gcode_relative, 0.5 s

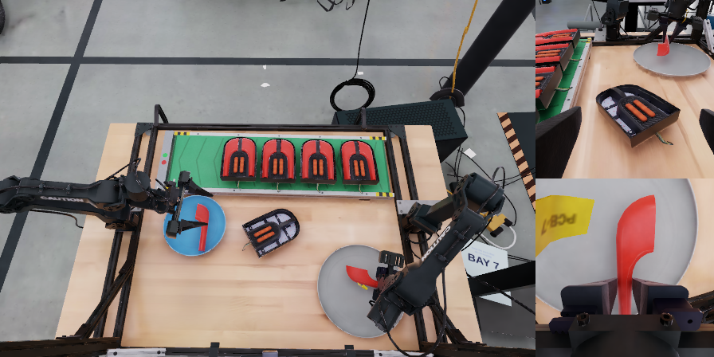R -192 -315 61, 13 -5 -99, 96 -24 14, 18. L -11 177 187, -9 -96 -27, -100 10 -1, 79. Camera -299 3 1034, 41 1 -91, 1 -100 0

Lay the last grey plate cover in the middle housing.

T1 G91 G1 X2.2 Y-1.3 Z3.5 A0.1 B0.0 C-0.4 S13.6
T2 G91 G1 X0.0 Y0.0 Z0.0 A0.0 B0.0 C0.0 S79.8
